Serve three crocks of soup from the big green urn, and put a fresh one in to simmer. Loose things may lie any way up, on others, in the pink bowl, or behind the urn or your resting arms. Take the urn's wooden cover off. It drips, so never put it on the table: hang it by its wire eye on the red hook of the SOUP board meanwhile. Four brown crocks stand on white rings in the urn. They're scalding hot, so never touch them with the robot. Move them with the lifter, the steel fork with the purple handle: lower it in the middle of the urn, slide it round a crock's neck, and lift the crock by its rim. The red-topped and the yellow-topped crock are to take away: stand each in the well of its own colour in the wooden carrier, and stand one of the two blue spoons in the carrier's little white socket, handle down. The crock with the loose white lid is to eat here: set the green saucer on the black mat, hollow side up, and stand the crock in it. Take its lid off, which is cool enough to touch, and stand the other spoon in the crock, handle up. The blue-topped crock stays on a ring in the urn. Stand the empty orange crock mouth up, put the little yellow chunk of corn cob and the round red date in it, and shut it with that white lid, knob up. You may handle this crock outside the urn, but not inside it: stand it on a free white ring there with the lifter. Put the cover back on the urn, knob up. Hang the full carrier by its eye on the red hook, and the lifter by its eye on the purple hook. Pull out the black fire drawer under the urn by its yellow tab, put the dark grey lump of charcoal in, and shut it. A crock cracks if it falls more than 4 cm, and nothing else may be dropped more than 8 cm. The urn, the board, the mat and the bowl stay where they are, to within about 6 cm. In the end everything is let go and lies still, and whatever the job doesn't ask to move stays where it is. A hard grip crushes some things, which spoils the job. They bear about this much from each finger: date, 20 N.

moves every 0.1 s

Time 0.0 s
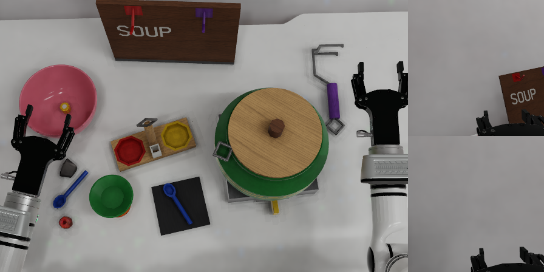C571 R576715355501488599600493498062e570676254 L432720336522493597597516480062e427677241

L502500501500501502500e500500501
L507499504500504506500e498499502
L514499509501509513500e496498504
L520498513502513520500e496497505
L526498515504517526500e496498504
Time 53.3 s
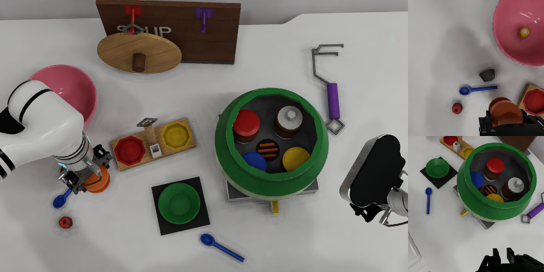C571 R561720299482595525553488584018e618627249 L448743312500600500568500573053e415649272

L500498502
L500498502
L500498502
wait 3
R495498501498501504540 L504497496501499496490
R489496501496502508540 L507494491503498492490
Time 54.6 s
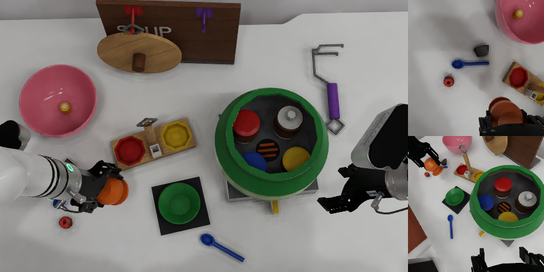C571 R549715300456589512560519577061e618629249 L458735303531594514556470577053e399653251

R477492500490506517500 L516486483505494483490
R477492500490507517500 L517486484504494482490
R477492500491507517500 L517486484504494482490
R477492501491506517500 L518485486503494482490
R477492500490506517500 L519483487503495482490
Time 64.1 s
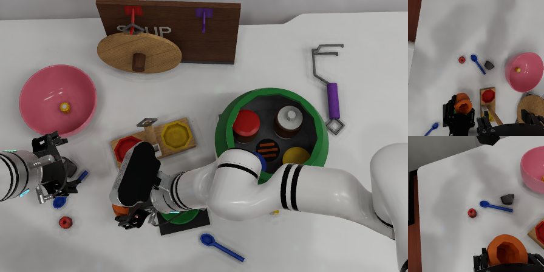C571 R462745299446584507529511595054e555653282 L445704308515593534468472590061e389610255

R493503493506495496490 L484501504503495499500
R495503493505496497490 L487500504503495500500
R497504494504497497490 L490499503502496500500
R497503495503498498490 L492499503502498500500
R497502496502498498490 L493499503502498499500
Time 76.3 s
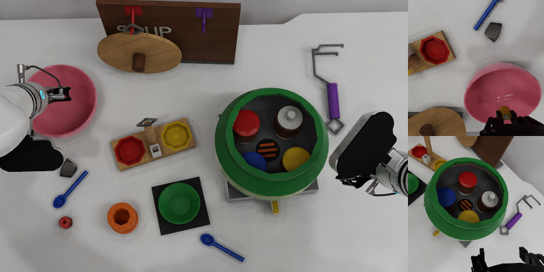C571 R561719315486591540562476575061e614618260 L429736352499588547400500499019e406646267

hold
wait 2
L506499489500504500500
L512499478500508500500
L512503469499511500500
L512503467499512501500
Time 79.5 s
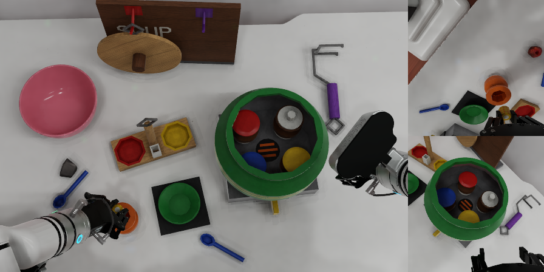C571 R561719315486591540562476575061e614618260 L462737296532588535427500568019e391646244

L501501497
L500501498
L500501498
L500501498
L500501498
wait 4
L500503500
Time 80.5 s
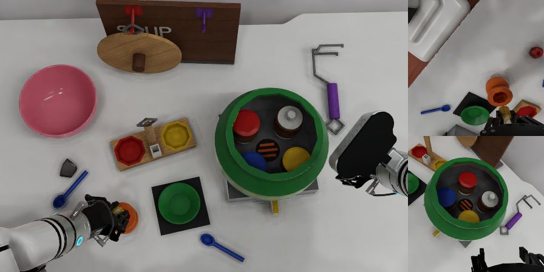C571 R561719315486591540562476575061e614618260 L462737295532588534427500569019e391646244

L500506500
L499508500
L500507500500499500500
L500507500
L500508500
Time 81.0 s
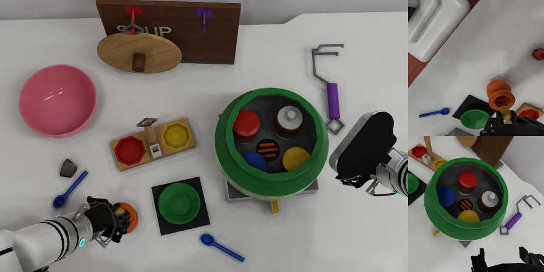C571 R561719315486591540562476575061e614618260 L462740295532588534427500568019e391648243

L499508500
L499508500
L499508500
L500507500
L500507500
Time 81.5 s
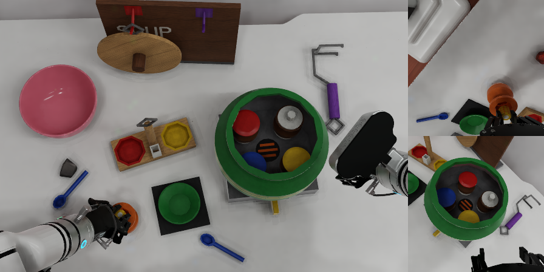C571 R561719315486591540562476575061e614618260 L462744295532588535427500568019e392650242

L500504500
L499502500
hold
hold
L499501501500499500514
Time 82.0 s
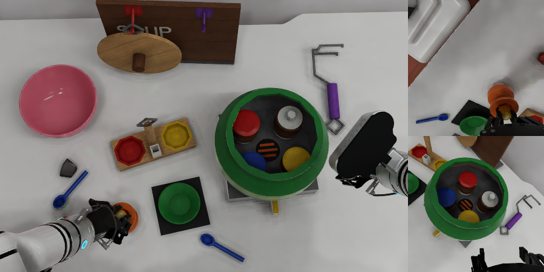C571 R561719315486591540562476575061e614618260 L462745295532588535427500568020e393651242

L499501501500499500509
L500500501500500500505
hold
hold
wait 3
L497494498
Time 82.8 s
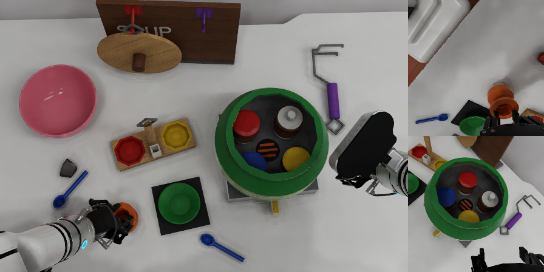C571 R561719315486591540562476575061e614618260 L462744295532588535427500568028e392650242

L495488495
L490484493498498501500
L485484493496497502500
L479491497494496505508
L476498501491495507508
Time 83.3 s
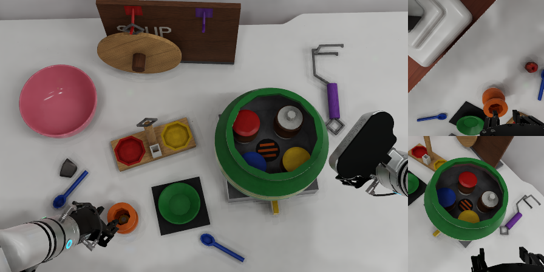C571 R561719315486591540562476575061e614618260 L455739292527592529423502564032e390643244

L474505504489493509505
L472509507488492510500
L475510506489493509500
L481509506490494507500
L486507503492496506500
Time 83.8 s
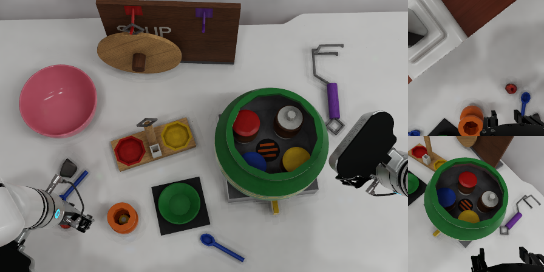C571 R561719315486591540562476575061e614618260 L442743295510599513416501554035e394639257

L489506501494497505500
L490506500494497504500
L491505500495497503500
L493503500496498503500
L494503499496498503500
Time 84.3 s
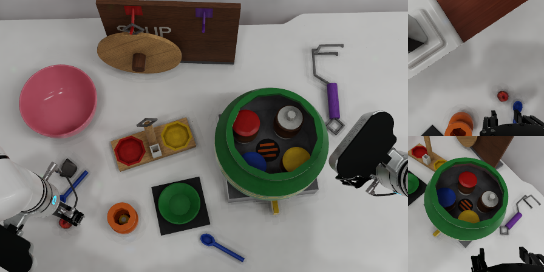C571 R561719315486591540562476575061e614618260 L437745296503600504413501549035e397639262

L497503499
L497503499498499501500
L495503499497499502500
L494503499497499502500
L498502498
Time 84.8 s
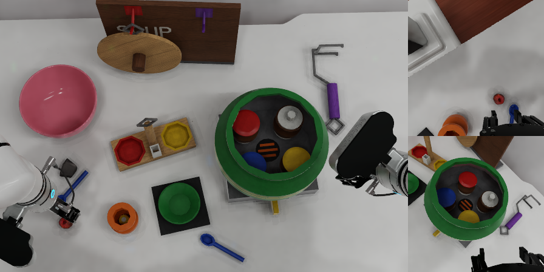C571 R561719315486591540562476575061e614618260 L435746296501600501412500547035e399639264

L499501498
L500501498
L500501498
L500501498
L500501498
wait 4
L498507496
L496515493
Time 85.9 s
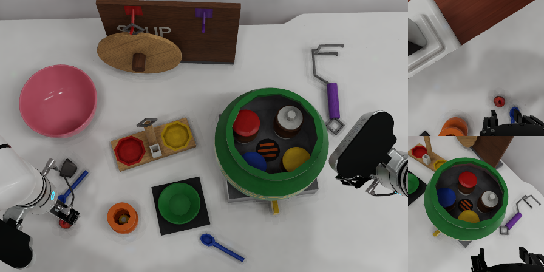C571 R561719315486591540562476575061e614618260 L434748295500600500412500547035e399640264

L496521492
L498524494
L500521496
L500516498
L501510500
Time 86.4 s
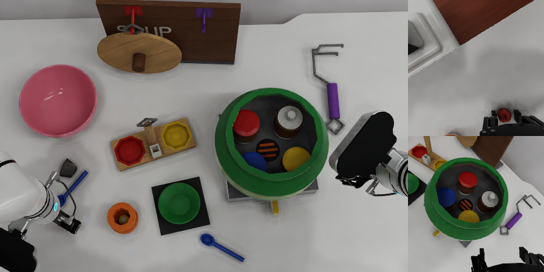C571 R561719315486591540562476575061e614618260 L433758293500600500412500547035e401646262

L501506500
L501503500500500500496
hold
hold
hold
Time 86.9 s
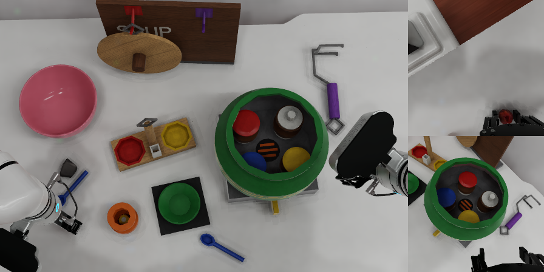C571 R561719315486591540562476575061e614618260 L433759293500600500412500547031e401647262

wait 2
L500500500500500500495
L500500500500500500495
L500500500500500500491
L500500500500500500491
L500500500500500500491
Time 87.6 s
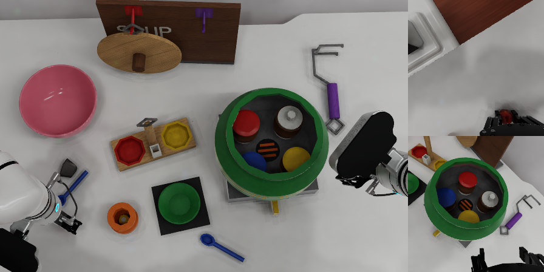C571 R561719315486591540562476575061e614618260 L433759293500600500412500547023e401647262

L500500500500500500491
L500500500500500500495
L500500500500500500495
L500495500500500500495
L500489500500500500506
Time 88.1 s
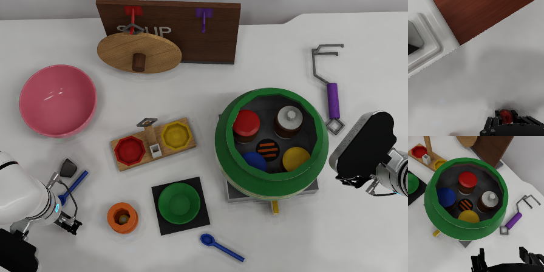C571 R561719315486591540562476575061e614618260 L433758293500600500412500547023e401646262

L500479501
L500473502
L499477502
L498483502
L499490502
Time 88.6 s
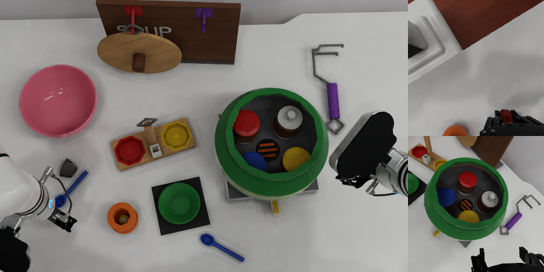C571 R561719315486591540562476575061e614618260 L433748293500600500412500547023e398640262

L500496502
L501498501
hold
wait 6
L511496500500497500500
L523492500500494500500
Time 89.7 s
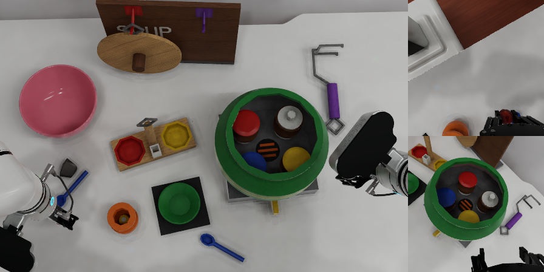C571 R561719315486591540562476575061e614618260 L435746293500600500410500543023e399640264

L534490501500494499500
L536490500500493500500
L533490500500494500500
L529491500500495500500
L524493500500495500500
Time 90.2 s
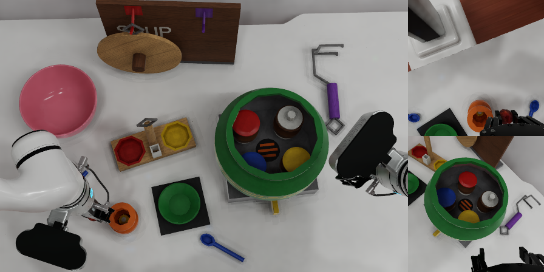C571 R561719315486591540562476575061e614618260 L451741294499600500405500530023e407641270

L521495500500497499500
L516496500500498500500
L513496500500498500500
L510497500
L507499499500498500500
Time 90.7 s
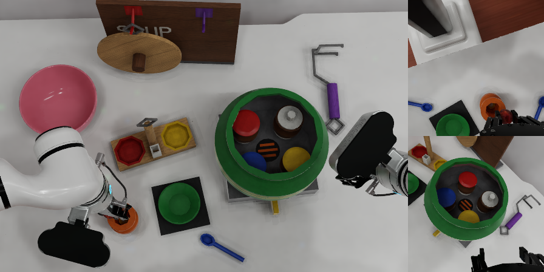C571 R561719315486591540562476575061e614618260 L457739294500600500403500526023e411642274

L508499499
L509498500500499500500
L508498500
L507498500500498500500
L505499500
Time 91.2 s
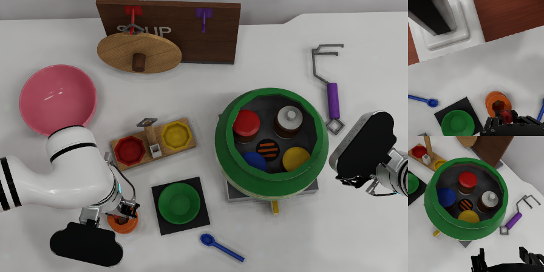C571 R561719315486591540562476575061e614618260 L461738294500600500403499523023e413642275

L502500500
hold
hold
L500504499
L500507499
L500509499
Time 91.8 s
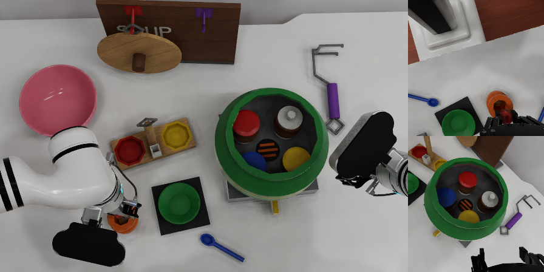C571 R561719315486591540562476575061e614618260 L461739295500600500403500523023e414643275

L500508499
L500507499
L500508498
L500509498
L500509498
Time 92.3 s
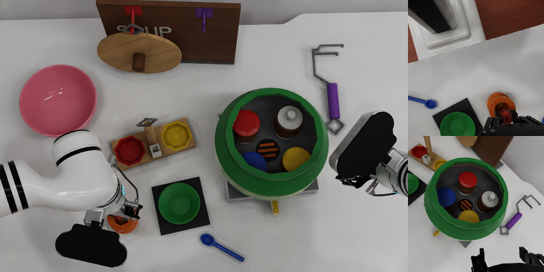C571 R561719315486591540562476575061e614618260 L461743295500600500403500523023e415645274

L499509499
L499508499
L500507498
L500505498
L500503499
